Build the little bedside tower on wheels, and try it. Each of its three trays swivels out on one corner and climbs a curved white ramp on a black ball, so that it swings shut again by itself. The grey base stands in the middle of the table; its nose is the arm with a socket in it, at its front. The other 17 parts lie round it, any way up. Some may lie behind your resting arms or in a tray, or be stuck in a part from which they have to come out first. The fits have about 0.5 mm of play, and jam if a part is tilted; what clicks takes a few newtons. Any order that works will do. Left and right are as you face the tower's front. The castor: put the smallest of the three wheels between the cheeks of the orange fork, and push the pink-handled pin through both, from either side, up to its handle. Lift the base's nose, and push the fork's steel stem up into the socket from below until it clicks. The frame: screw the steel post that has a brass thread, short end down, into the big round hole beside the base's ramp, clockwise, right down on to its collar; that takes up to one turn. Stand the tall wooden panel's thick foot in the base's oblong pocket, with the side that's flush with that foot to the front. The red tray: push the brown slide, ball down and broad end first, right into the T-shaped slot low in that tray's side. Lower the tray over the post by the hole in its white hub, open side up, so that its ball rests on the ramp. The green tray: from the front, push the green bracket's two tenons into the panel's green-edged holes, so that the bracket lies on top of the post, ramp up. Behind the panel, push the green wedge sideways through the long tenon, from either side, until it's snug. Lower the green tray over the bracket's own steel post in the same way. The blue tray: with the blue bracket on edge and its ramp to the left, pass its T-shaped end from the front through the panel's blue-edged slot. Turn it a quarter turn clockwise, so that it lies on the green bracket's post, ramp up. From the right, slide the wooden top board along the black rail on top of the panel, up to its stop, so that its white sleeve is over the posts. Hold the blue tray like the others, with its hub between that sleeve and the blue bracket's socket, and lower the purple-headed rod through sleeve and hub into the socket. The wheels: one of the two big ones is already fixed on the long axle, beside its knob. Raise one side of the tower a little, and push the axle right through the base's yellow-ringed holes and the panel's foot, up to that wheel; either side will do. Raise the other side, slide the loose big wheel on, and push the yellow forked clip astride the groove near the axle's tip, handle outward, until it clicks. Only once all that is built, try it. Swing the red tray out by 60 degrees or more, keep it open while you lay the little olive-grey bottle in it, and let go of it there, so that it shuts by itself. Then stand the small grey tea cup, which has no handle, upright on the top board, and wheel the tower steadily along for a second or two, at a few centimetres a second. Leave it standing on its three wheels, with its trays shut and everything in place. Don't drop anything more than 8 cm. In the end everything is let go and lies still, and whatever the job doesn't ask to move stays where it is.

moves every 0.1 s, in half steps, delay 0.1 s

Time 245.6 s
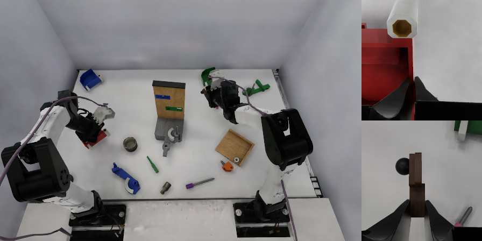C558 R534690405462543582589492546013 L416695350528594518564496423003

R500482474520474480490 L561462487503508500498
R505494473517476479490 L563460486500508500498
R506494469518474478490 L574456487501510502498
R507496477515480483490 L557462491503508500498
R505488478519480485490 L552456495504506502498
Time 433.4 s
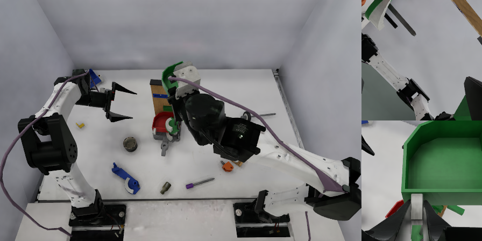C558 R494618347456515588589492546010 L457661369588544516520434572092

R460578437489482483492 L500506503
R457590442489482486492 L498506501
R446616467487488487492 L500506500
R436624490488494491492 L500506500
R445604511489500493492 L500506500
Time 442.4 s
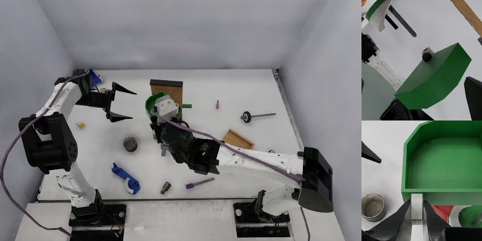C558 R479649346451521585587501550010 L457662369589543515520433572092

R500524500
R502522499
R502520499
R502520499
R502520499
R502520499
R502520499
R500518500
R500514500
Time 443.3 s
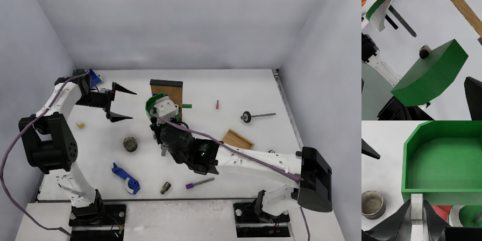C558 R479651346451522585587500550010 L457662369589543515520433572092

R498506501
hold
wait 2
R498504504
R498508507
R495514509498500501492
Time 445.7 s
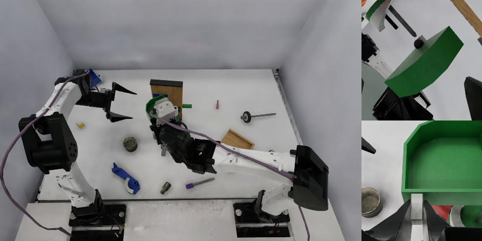C558 R479655348451524584587500550010 L457662369589543515520433572092

R499502498
R499506498
R499510498
R499514498
R499518498
R499518498
R499512498
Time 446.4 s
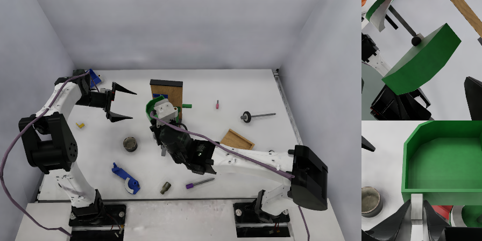C558 R479657348451524584587500550010 L457662369589543515520433572092

R499506498
hold
R500504500
R502504499
R502504499
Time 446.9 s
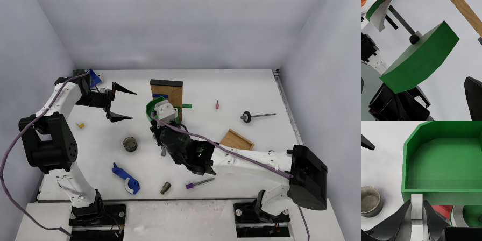C558 R479658348451523584587500550010 L457662369589543515520433572092

R500504497
R502504499
R502504499
R502504499
R502504499
R502504499
R502504499
R500516500
R498528501498500497492
R498540501
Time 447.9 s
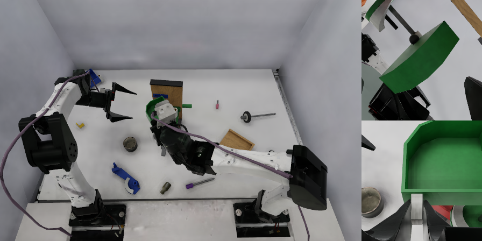C558 R479658348451523584587501550010 L457662369589543515520433572092

R498544501
R498526501
R497516502
R497510502
R497514502
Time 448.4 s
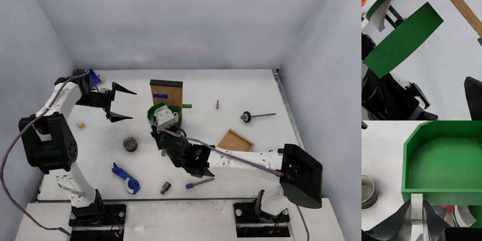C558 R479666348452526584586499550010 L457662369589543515520433572092

R497512502
R497508502
R497506502
R497510502
R497512502
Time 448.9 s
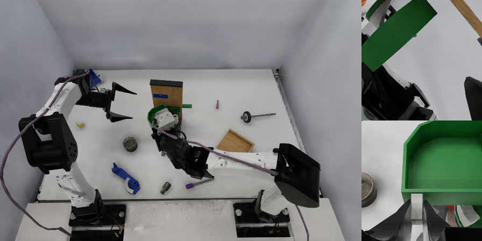C558 R479669348452525584586499550010 L457662369589543515520433572092

R497508502
R497502502
hold
hold
hold
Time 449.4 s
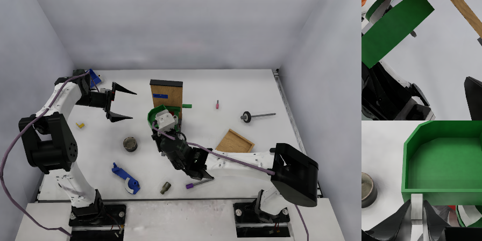C558 R479671348451524584586500550010 L457662369589543515520433572092

hold
hold
hold
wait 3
R500502500500502500518
R500502500500502500518
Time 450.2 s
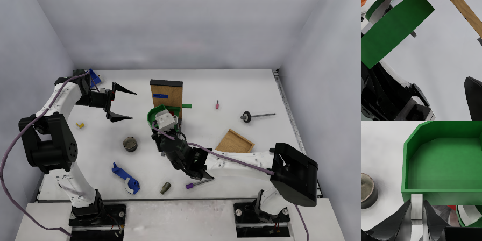C558 R478671348451524584587500550010 L457662369589543515520433572092

R500502500500500500516
hold
hold
hold
hold
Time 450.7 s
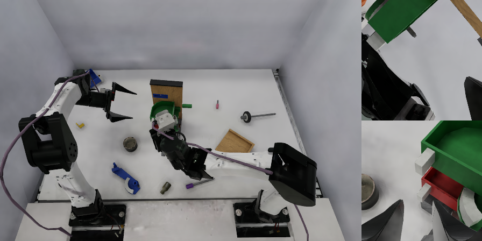C558 R478671348451524584587501550026 L457662369589543515520433572092

hold
hold
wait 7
R511488479 L503504490501502504484
R519476460500496497500 L502508483500506510484
R535470442 L504516463499510518488
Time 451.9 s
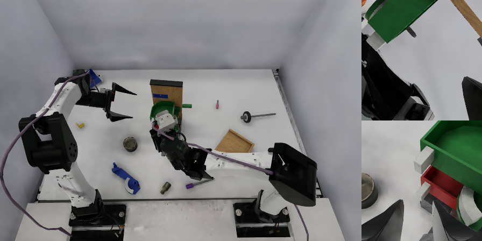C558 R479671347451524584587500550026 L457662369589543515520433572083

R544462430499500498500 L505524445500516528500
R564466452495504497500 L505530429499520537483
R581474477488508494500 L507532415499524541483
R583486498485510491500 L507532415498522540489
R585482507485512491500 L503538416495522539483
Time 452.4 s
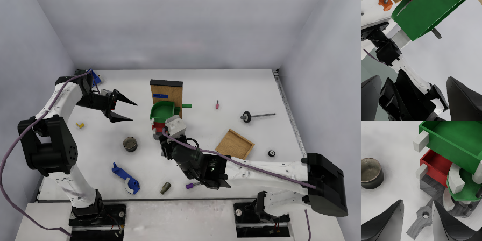C558 R488662338449524583586502552026 L457665362583555509535436568060

R579478506484510492500 L500542419494520538484
R574468503485506494500 L498544420494522541488
R548470500488502497500 L498534436495516532500
R551478503486504496500 L495532432496518534483
R559492507484506492500 L495536425496518537484
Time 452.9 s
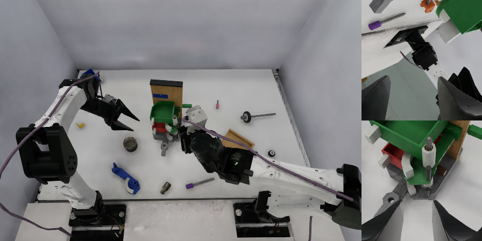C558 R503657340456531584589502545026 L459669352573569501553443563042

R566502509483508488500 L495538423494520538489
R547496504488504494500 L496542411493524543492
R518490496492500499500 L494546405496526549492
R498488494494496502500 L491552395495528555494
R492486496 L489552392495528558500
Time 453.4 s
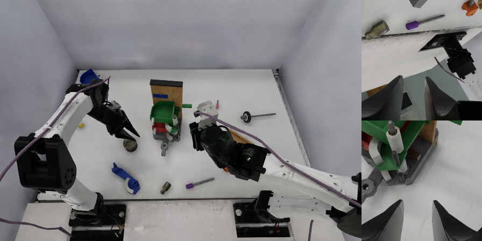C558 R513659341462539584591500541026 L460674341560580493568454556021

R492482499 L484552396496524559500
R491480502 L479554399496522562500
R491478502 L476556399494520563500
R491478502 L476552405496520562500
R491476502 L471540431497510551500
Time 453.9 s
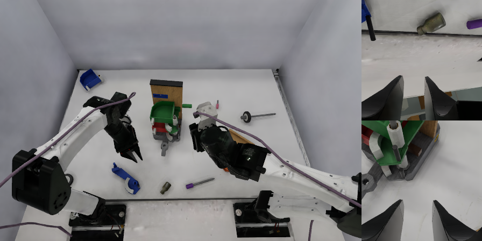C558 R513660341462541583591499542026 L463681321529594483590478537020

R492478503 L470538442498508545500
R491476502 L469538451499504541500
R491476502 L469540448501506540500
R492476503 L474532457500506533500
R491476505501500507500 L473530475503500526500
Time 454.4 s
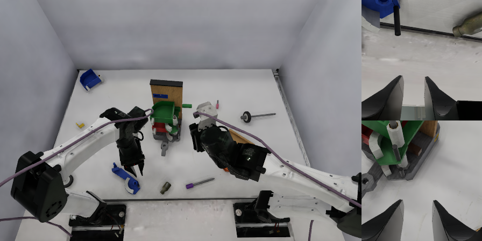C558 R513660341462541583591499542026 L463687310509598480596497528020

R490476503501500507500 L474532487502498519500
R490476503501500507500 L474534487502496516500
R490476503501500507500 L478534492504498515500
R490476503501500507500 L482532494506498513500
R490476503501500507500 L483530495506500511500
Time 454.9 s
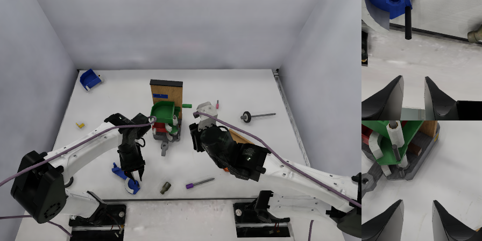C558 R513660341462541583591499542026 L462691307504598478596502528020

R491480502 L482530494504500512500
R494490502 L482526494504500512500
L483520495504500512500
L482518496504500512500
L482516496504500512500
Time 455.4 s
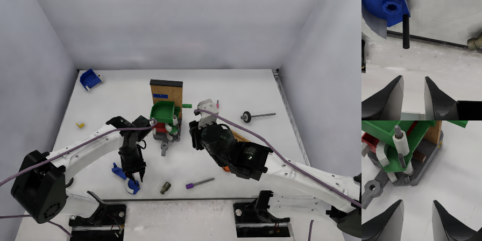C558 R512656341460539583591502542026 L462694307504598479596502528020

L479514496504500512500
L481514495504500512500
L481514495503500513500
L479514493503500513500
L479512493503500513500
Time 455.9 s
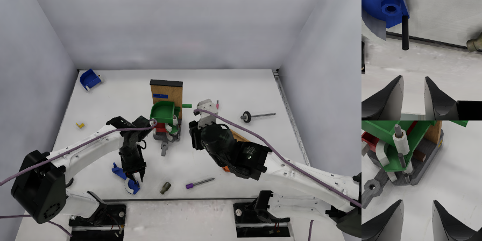C558 R512657341460540583591502542026 L462694307504598480596502528020

L479512493503500513500
L479512496503500513500
L479512496504500512500
L479512496504500512500
L479512496503500510500
L474524490506498513500
L470532485507498515500
L471534482507498515500
L477532490508498514500
L482530496507498512500
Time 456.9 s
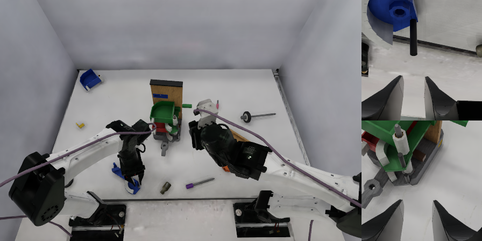C558 R512657341461540583591502542026 L460696305503598480596503529020

L485532497506500511500
L483526498506500511500
L482522496506500511500
L482516496504500512500
L484512500503500510500
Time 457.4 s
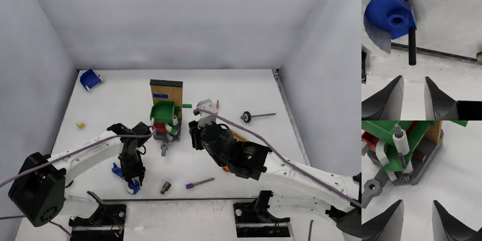C558 R512657341461540583591502542026 L461699305503598481596503529020

L490510503502500509500
L494508505501500507500
L492508503502502509500
L491508505502502509500
L491506505503502508500
L492506506503500508500
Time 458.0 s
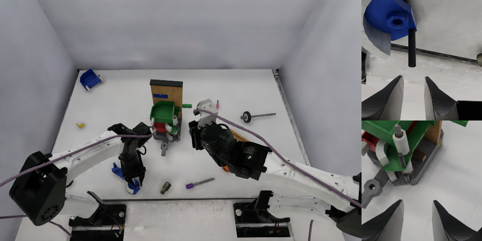C558 R512657341461540583591502542026 L461699305503598481596503529020

L492506503503502508500
L492506503503502508500
L491506505503502508500
L491506505503500508500
L491506505503500508500
L492506503503502508500
L491506505503502508500
L491506505503502508500
L491506505503502508500
L492506503503502508500
L492506503503502508500
L491506505503502508500
L491506505503500508500
L491506505503500508500
L488508504503502508500
L487510506503502508500
L487510506502502509500
L485510504502502509500
L487508503502502509500
L491504502502502509500
L491504502502502509500
L492504503503502508500
L491504505503500508500
L491506505503500508500
L491506505503500508500
L492506503503502508500
L492506503503502508500
L492506503503502508500
L491506505503500508500
L491504505503500508500
L491504505503500508500
L492504503503500508500
L492504503503500508500
L489506506502500506500
L488508507502500506500
L488508507502500506500
L488508504503502508500
L490506503502502509500
L493504501501500507500
L493504501501500507500
L492504503502500506500
L492504503503502508500
L492504503503502508500
L492504503503502508500
L494504505502500506500
L494504505502500506500
L494504505502500506500
L494502505504500505500
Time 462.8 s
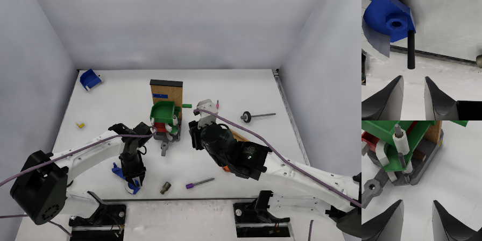C558 R512657341461540583591502542026 L461700305502598481596503529020

L494502505504500505500
L494502505504500505500
L494502505504500505500
L494502505504500505500
L495502504
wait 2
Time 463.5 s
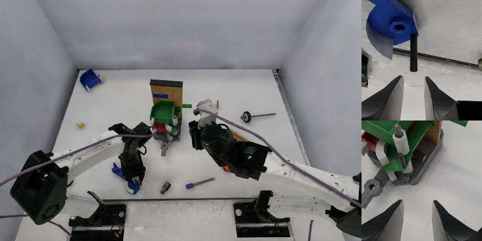C558 R512657341461540583591502542026 L460700305501598482596505528020

hold
hold
L500510497
L500520497
L499526496498498501500
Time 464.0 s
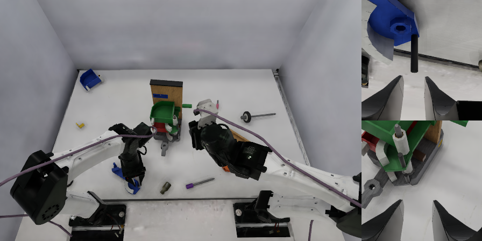C558 R512657341461540583591502542026 L460700306500598483596505528020

L495530491
L492532486495498504500
L490532485495500504500
L490530485
L492528486
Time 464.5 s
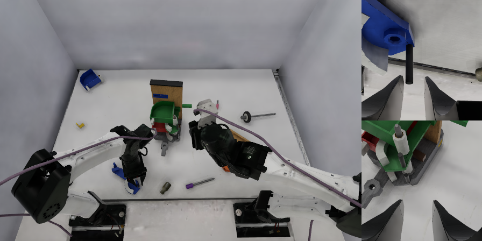C558 R512657341461540583591502542026 L461703306501599484596504529020

L490522487
L490518487
L490514487
L489512486
L489512486
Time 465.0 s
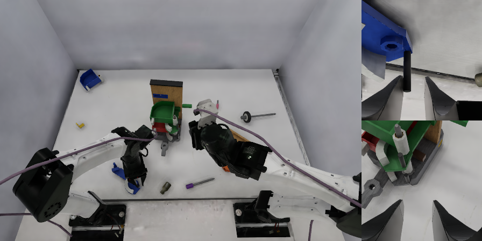C558 R512657341461540583591502542026 L461705306501599484596503529020

L489512486
L489512486
L489512486
L489512486
L490510487
L493506491
L496502495
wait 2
